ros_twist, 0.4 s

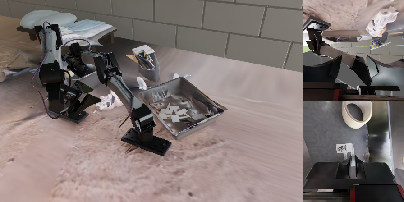R 272 380 77, 30 66 -69, 94 -9 32, 11. L 2 35 197, 65 -34 -68, 51 86 6, 87. Camera -699 -635 790, 73 39 -56, 47 -88 -1

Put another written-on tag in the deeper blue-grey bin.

right_twist: {linear: {x: 0.001, y: 0.004, z: 0.005}, angular: {x: 0.02, y: -0.01, z: 0.01}}
right_gripper: {position: 0.029}
left_twist: {linear: {x: 0.000, y: 0.000, z: 0.000}, angular: {x: 0.00, y: 0.00, z: 0.00}}
left_gripper: {position: 0.087}
